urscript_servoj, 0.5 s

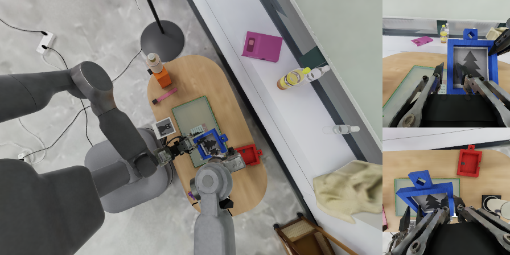R joints 10 58 -68 92 134 -22 62, 505 -70 201, 28 3 -96, 12 -99 0, 14. L joints 30 -68 67 -91 -50 -20 -82, 467 35 181, 93 8 -35, 10 -99 3, 31. Camera 411 54 841, 2 6 -100, 93 -37 0
servoj([0.1703, 1.0051, -1.1944, 1.6144, 2.3349, -0.3893, 1.0859]) # right
rq_move(215) # right
servoj([0.5229, -1.1885, 1.1608, -1.5925, -0.8669, -0.3429, -1.4367]) # left
rq_move(164) # left

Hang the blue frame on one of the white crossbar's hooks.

rq_move(255) # right
servoj([0.6823, -1.1590, 1.0885, -1.7283, -0.7016, -0.2419, -1.5077]) # left
rq_move(162) # left
